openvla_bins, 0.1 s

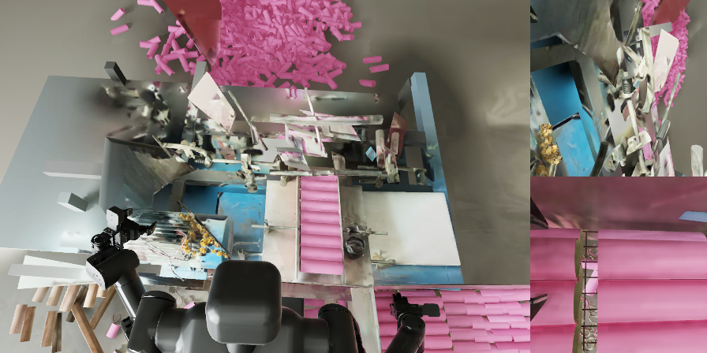R 585 577 1333, 20 29 94, 0 96 -29, 60. L -458 147 1153, 38 -44 82, 90 39 -21, 107. Camera 1576, 1 -39 -92

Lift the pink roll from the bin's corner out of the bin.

128 129 128 128 128 128 139 128 128 128 128 128 128 255
